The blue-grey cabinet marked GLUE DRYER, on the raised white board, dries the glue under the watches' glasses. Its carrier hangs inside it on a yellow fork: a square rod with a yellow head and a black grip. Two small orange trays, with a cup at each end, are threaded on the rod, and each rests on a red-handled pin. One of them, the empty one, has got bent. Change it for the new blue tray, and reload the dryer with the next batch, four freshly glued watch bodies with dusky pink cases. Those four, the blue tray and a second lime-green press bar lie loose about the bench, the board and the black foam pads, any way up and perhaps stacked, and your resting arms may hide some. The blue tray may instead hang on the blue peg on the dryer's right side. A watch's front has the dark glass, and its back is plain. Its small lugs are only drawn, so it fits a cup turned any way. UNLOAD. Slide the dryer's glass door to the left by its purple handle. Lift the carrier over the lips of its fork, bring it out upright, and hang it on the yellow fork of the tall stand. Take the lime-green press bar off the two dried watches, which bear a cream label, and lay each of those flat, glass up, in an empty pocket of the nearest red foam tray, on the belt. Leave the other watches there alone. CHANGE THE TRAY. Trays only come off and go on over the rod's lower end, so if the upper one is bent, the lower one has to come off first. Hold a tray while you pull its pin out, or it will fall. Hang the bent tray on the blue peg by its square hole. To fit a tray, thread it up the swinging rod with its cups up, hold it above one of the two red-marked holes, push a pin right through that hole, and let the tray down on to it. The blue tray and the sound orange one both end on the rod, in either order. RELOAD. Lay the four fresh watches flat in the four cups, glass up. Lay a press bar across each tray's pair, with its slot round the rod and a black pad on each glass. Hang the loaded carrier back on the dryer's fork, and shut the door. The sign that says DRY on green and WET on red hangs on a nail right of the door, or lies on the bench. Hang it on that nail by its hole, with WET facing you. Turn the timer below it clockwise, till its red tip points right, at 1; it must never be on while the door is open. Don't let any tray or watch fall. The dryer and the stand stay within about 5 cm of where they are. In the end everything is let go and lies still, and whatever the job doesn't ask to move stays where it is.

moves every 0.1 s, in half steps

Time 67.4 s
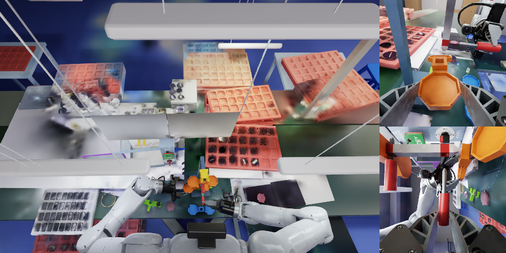C560 R522785302402500519500600499013e628722271 L504795322591541509516484403056e412740253

L395492509456474496490
L411480512458476488490
L431472513461474482490
L455464518467470474490
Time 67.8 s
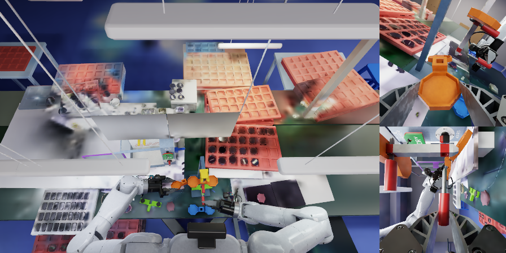C560 R522785302402500519500600499013e628722271 L489789325593533515529454417056e407735250

L465460524471468469490
L487460529470464463490e512520462
L500460534468458459490e520530455
L522458535468456455490
